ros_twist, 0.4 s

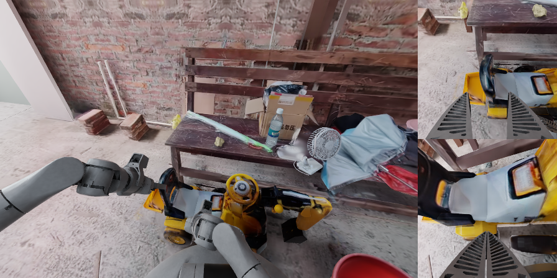R 438 108 271, 48 23 -85, -15 -93 -34, 0. L 502 272 464, 56 -9 -82, -17 -99 0, 81. Base. Camera 42 28 1059, 80 2 -60, 2 -100 0

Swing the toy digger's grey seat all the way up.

right_twist: {linear: {x: 0.010, y: -0.003, z: -0.033}, angular: {x: 0.00, y: 0.00, z: 0.00}}
right_gripper: {position: 0.000}
left_twist: {linear: {x: 0.032, y: -0.005, z: -0.046}, angular: {x: 0.00, y: 0.00, z: 0.00}}
left_gripper: {position: 0.081}
cmd_vel: {linear: {x: 0.000, y: 0.000}, angular: {z: 0.000}}
